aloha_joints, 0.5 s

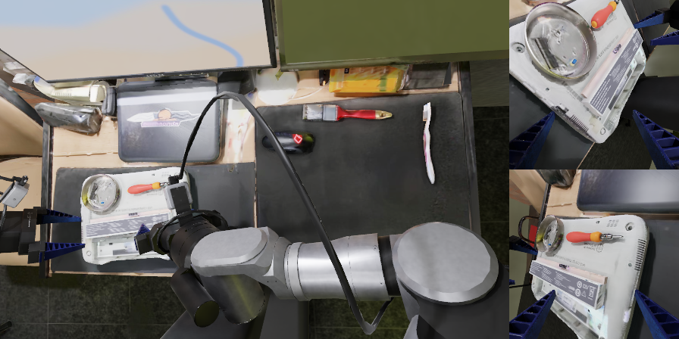R joints -59 -44 94 -121 -12 38 19, 236 72 82, 26 66 -71, 27 -75 -60, 103. L joints 7 57 -1 -91 102 82 129, 204 283 86, -2 -72 -69, -46 -61 65, 103. Camera 298 -205 710, 7 14 -99, 1 -99 -14
[0.121, 0.987, -0.017, -1.588, 1.784, 1.423, 2.258, 1.00, -1.034, -0.764, 1.632, -2.108, -0.213, 0.656, 0.329, 1.00]

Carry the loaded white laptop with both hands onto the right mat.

[0.117, 0.951, -0.028, -1.664, 1.774, 1.408, 2.199, 1.00, -1.020, -0.822, 1.627, -2.160, -0.188, 0.596, 0.322, 1.00]
